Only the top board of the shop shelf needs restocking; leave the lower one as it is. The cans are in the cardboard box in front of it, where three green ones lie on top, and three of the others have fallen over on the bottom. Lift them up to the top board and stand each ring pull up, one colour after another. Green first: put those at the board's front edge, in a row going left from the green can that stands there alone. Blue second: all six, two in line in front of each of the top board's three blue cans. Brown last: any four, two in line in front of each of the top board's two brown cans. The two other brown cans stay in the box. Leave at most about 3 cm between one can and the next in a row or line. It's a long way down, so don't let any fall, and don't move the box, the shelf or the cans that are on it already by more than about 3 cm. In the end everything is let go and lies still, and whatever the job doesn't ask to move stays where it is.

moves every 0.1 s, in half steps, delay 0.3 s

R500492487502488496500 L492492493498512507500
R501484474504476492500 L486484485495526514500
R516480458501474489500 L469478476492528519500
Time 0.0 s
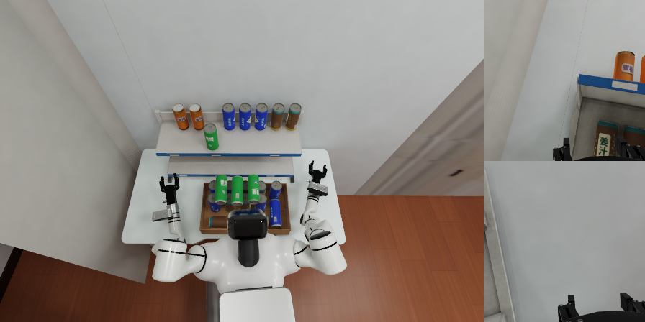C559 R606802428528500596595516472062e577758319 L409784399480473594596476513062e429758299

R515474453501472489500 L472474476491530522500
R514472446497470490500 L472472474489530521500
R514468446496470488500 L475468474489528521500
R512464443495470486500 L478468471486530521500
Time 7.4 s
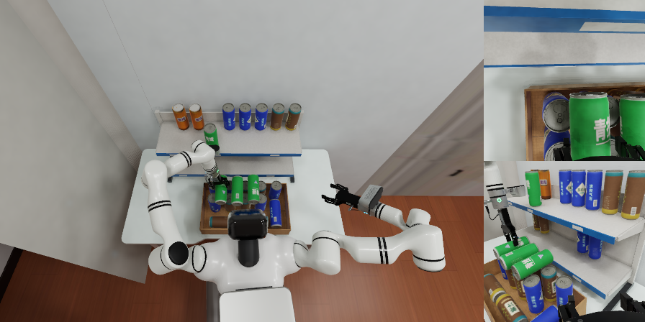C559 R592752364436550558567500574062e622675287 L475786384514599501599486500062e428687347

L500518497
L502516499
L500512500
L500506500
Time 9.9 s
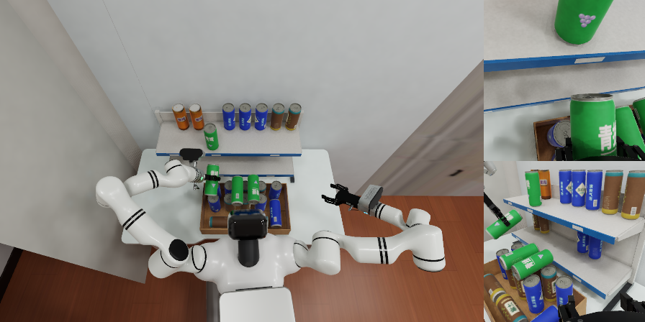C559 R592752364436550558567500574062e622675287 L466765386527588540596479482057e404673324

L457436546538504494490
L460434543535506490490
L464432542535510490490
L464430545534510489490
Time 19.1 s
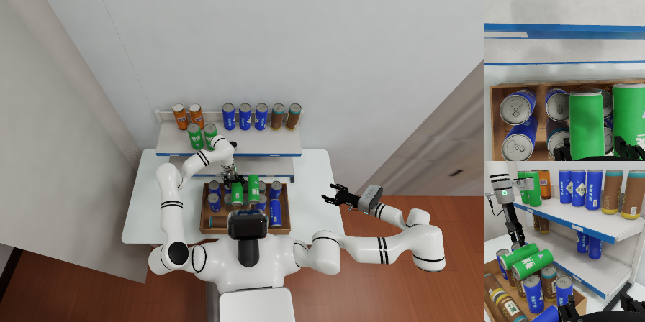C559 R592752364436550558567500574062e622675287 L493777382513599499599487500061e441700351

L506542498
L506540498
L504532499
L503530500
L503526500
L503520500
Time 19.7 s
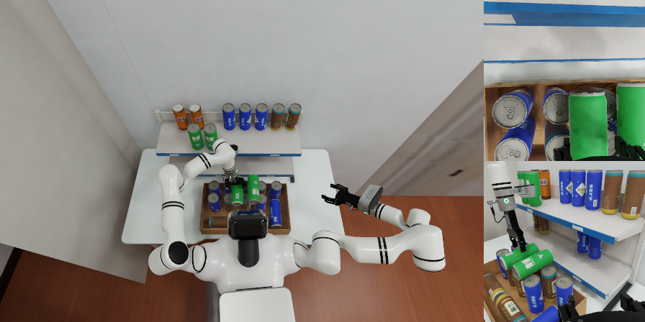C559 R592752364436550558567500574062e622675287 L495783382513599499599487500061e441703351

L501518502
L501518502
L503516500
L503516500
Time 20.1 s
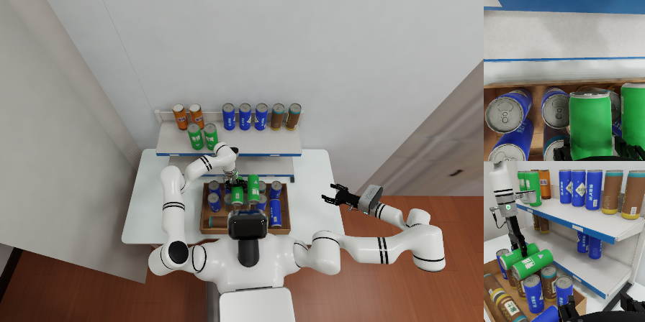C559 R592752364436550558567500574062e622675287 L495788382513599499599487500061e442706351

L501512502
L498508501
hold
hold
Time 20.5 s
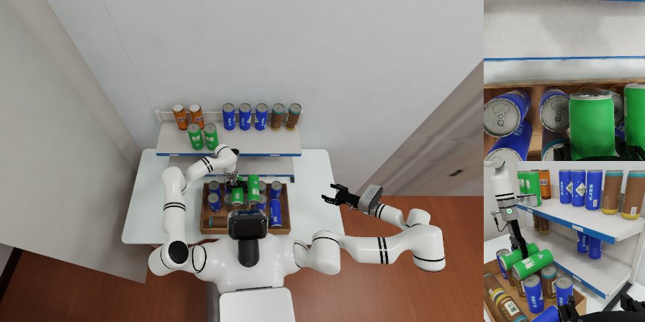C559 R592752364436550558567500574062e622675287 L496791382514599499599486500061e442707351

hold
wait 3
L500500500502500499460
L500500500502500499460
L500498500500500500460
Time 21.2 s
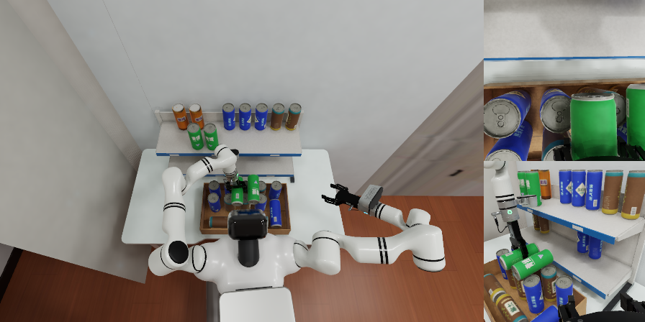C559 R592752364436550558567500574062e622675287 L495792382514599499599486500061e442708351

L500498500500500500460
L500500500500500500460
L500474500
L500450500
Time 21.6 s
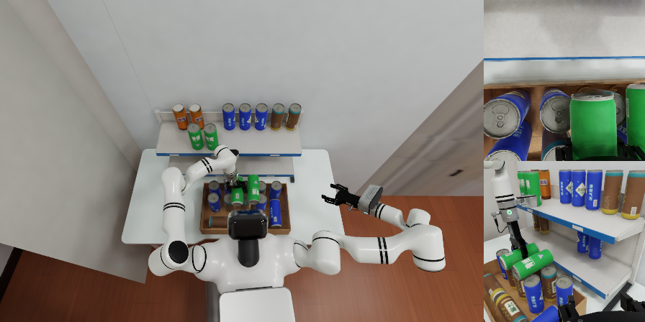C559 R592752364436550558567500574062e622675287 L496792382514599500599486500057e442708351

L492438506515502493490
L478440507527506492490
L457448513534506492490
L449450519537506489490
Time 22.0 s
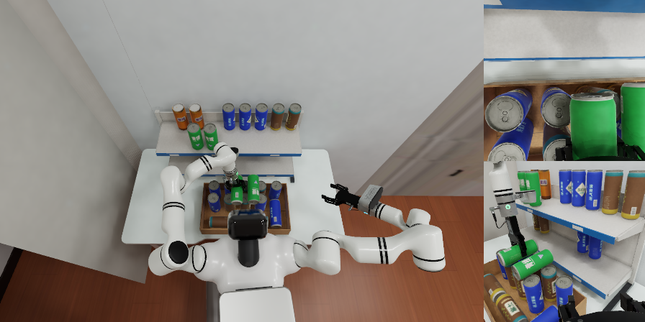C559 R592752364436550558567500574062e622675287 L495786381514599501599486499057e439705350

L443454518537508489490
L439456522538506491490
L438456525538506491490
L438456527537506492490
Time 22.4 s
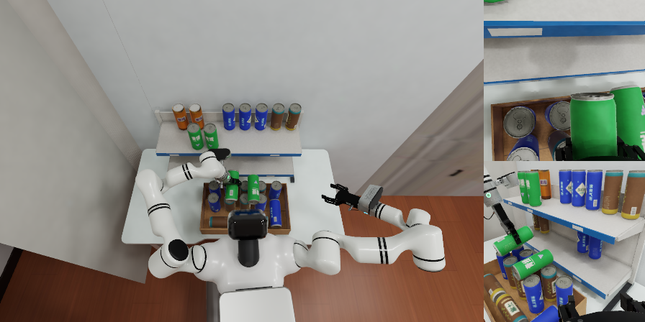C559 R592752364436550558567500574062e622675287 L489775383522595522597480489057e421702345

L436454532537506492490
L434454533538506491490
L432452532538504491490
L429454529537502492490
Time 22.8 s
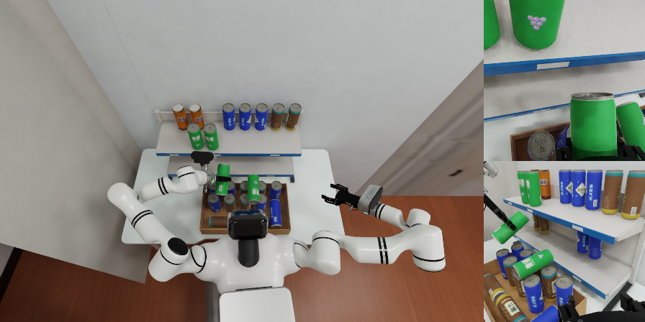C559 R592752364436550558567500574062e622675287 L478766387531584545595478477057e403701331

L428450528537500492490
L427448523535500493490
L428446518536500495490
L427442516538498494490
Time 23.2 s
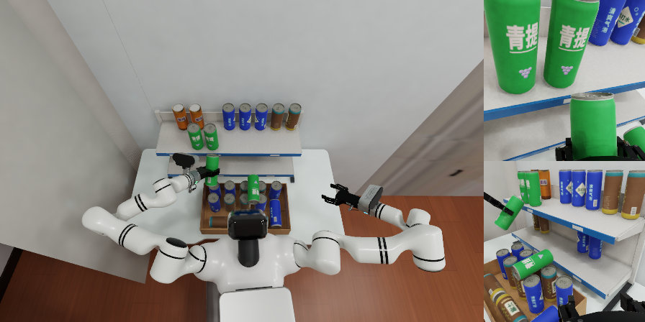C559 R592752364436550558567500574062e622675287 L466755394539566565592479466057e390702311

L426444519536496495490
L424442526536494495490
L435448530534496494490
L442454532531498494490
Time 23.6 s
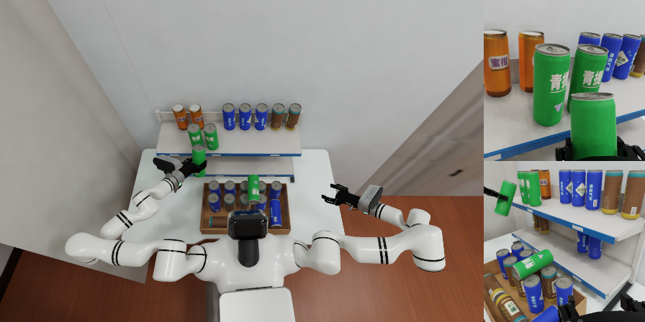C559 R592752364436550558567500574062e622675287 L452743398542544580591486460057e385701291

L450458541529500495490
L457456548530500497490
L472464552529502498490
L484478548522502496490e501514547
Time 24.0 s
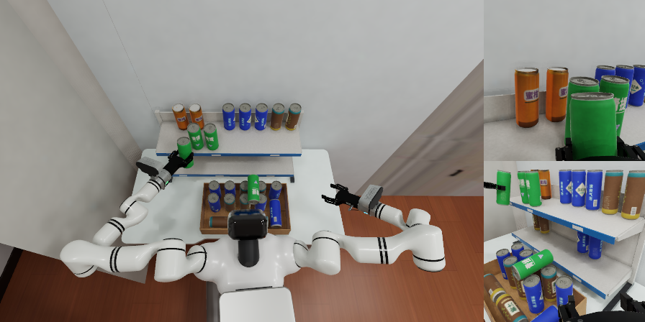C559 R592752364436550558567500574062e622675287 L438735404541524588591492460057e385699285

L490482540518502497490e503510543
L498472527513502497490
L505484519510504497490
L501496522508502497490
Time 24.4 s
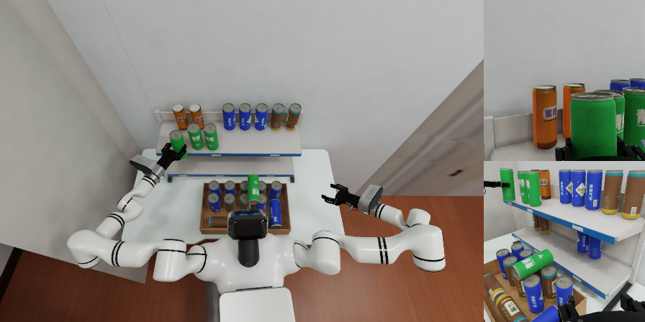C559 R592752364436550558567500574062e622675287 L431733414541510591591497460057e385701291

L500494523509502498490
L505490516509502498490
L504492515506502498490
L504492515506502498490
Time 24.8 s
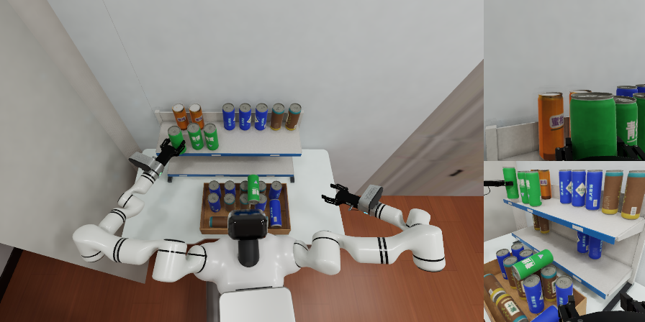C559 R592752364436550558567500574062e622675287 L430732418541505591591498459057e386704296

L502492516507502500490
L504492515506502498490
L505490509
L507488502
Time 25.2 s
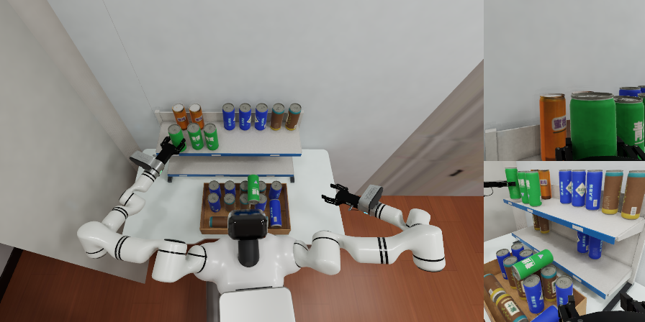C559 R592752364436550558567500574062e622675287 L429733421542502591591500458057e386706299

L504488499
L504490499
L504490499
L504490499
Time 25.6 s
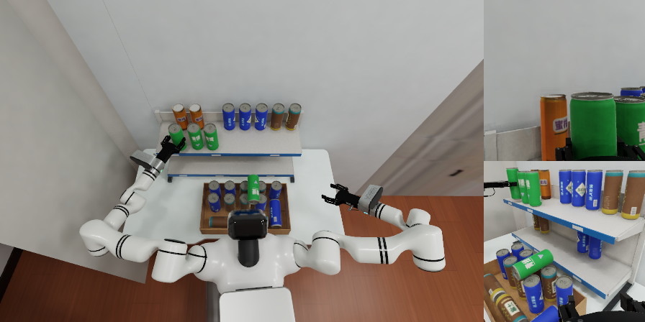C559 R592752364436550558567500574062e622675287 L429733423542501591591500458057e387707301

L503492500
L503494500
hold
hold
hold
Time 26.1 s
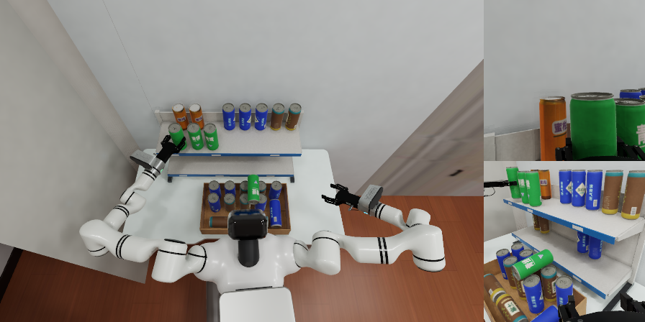C559 R592752364436550558567500574062e622675287 L430732423542500591591500458057e387707301

hold
L499506508
L500510513
L500514513
L503510510
L500512507
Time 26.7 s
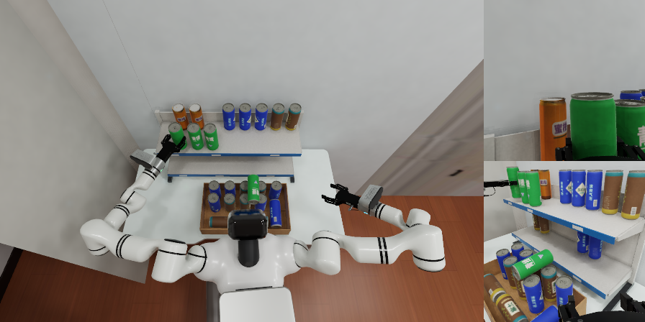C559 R592752364436550558567500574062e622675287 L430733424542500591591500458057e387708301

L501514504
L500514503
L501508502
hold
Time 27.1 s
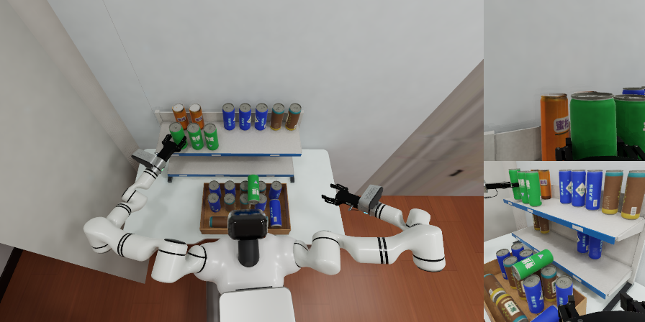C559 R592752364436550558567500574062e622675287 L430735425542500591591500458057e388710303

hold
hold
L502502499500500500514
L502502499500500500506
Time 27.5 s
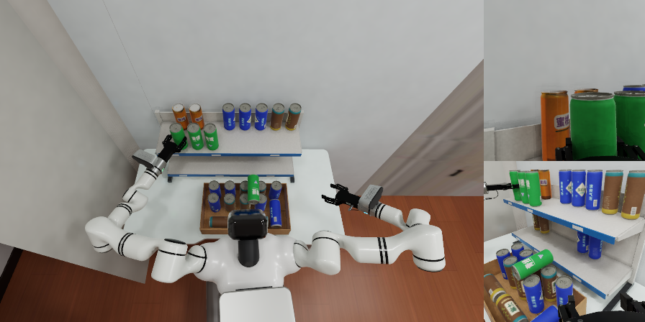C559 R592752364436550558567500574062e622675287 L430736426542500591591500458057e388711304

L500500500500500500505
L497508500
L497508500
L497504500
